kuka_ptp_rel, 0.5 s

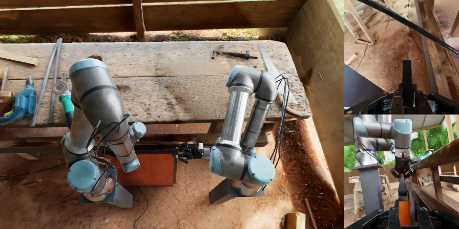R joints 72 -12 142 -125 -16 5, 196 -14 -133, 3 100 3, 99 -3 -16, 29. L joints 26 -63 154 -146 -82 27, 201 337 -116, -12 58 -80, 99 -2 -16, 20. Camera -194 25 1074, 47 -3 -88, -4 -100 1

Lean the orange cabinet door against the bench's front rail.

R: PTP_REL {A1 -0.10, A2 0.51, A3 -0.30, A4 -0.24, A5 -0.10, A6 0.03}
R: GRIP(0.1)
L: PTP_REL {A1 -0.07, A2 0.81, A3 0.00, A4 -0.80, A5 -0.04, A6 -0.05}
L: GRIP(0.1)
